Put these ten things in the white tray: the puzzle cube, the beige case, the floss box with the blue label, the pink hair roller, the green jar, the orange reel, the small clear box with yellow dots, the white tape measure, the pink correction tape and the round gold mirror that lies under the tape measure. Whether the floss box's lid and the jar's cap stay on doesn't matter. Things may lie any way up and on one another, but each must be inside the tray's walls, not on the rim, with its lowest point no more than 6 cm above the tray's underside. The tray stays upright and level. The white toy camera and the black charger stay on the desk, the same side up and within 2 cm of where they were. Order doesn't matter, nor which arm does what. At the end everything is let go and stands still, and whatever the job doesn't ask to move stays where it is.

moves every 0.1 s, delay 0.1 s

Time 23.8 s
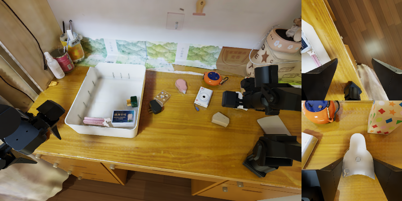C554 R592639346507585553599500487051 L429605284523597488445503416070

R492472500
R488460501
R487457500
R492473500
R498491500
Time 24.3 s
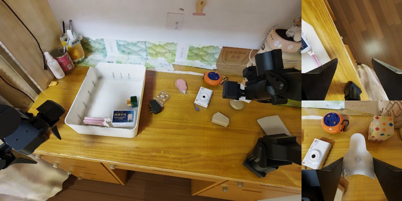C554 R587624346507585553599500487051 L430605284523597488445503416070

hold
hold
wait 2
R484498502500498501490
R468495504501497501490
R449492506501494501490
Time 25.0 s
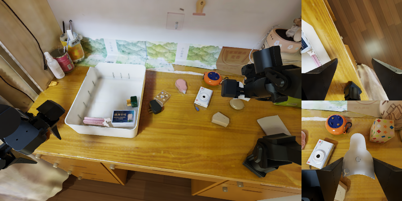C554 R581622346505585553599500489051 L430605284523597488445503416070

R440491508501492501490
R433490509502489502490
R432490509502488502490
R430489509502486502490
R430489508502486502490
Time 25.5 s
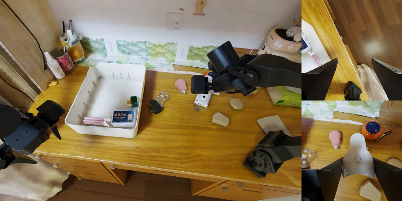C554 R549618351494583555600502508051 L430605284523597488445503416070

R430489508502485502490
R430489508502484502490
R430488509503484501490
R430488509503484502490
R430488509503484502490
